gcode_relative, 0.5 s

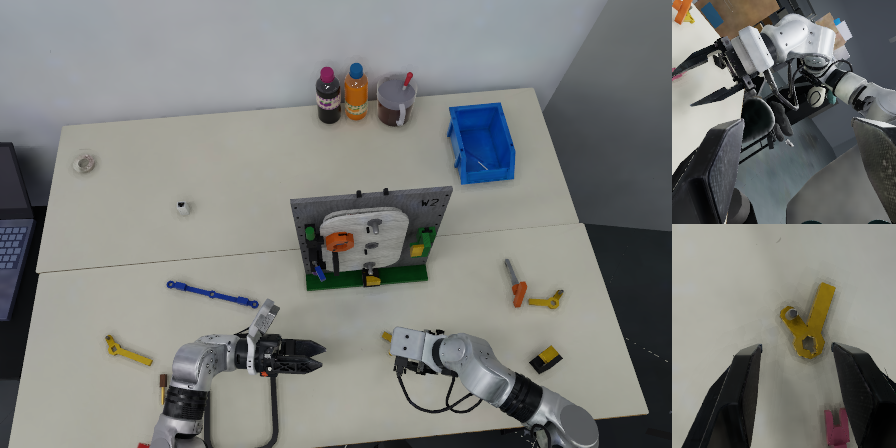R 274 -110 50, 24 44 -87, 95 -29 11, 40. L 252 57 179, -14 -99 2, -54 9 84, 61. Camera 79 22 1017, 44 -2 -90, -8 -100 -2

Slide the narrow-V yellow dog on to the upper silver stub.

T1 G91 G1 X10.1 Y-6.4 Z6.5 A-7.6 B6.7 C15.8 S40.1
T2 G91 G1 X0.0 Y0.0 Z0.0 A0.0 B0.0 C0.0 S62.1
